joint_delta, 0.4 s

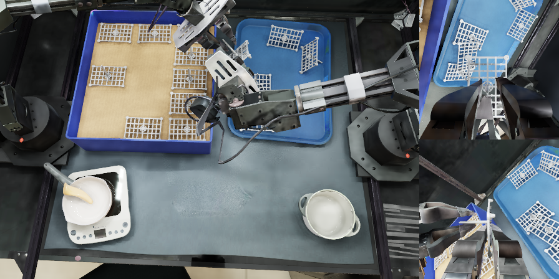R joints 7 17 3 -56 85 -21, 125 -49 200, 83 0 -55, -40 -69 -61, 2. L joints 23 7 6 -19 40 -84, 166 -28 208, 2 -63 -77, 40 -71 59, 15. Camera -277 -1 813, 32 1 -95, 4 -100 0

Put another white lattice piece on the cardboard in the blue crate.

R500500500500500498498 L498501502503501497485
